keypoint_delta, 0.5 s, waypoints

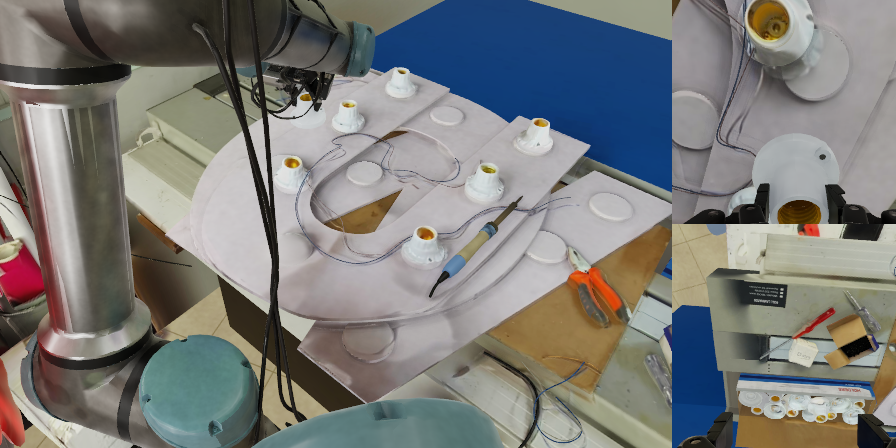R 567 293 174, 33 87 37, -78 3 63, 88. L -61 565 940, 13 94 32, -92 -1 39, 43. Camera 768, 0 70 72, 100 0 0

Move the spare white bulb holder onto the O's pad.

L642498600525499495489499501
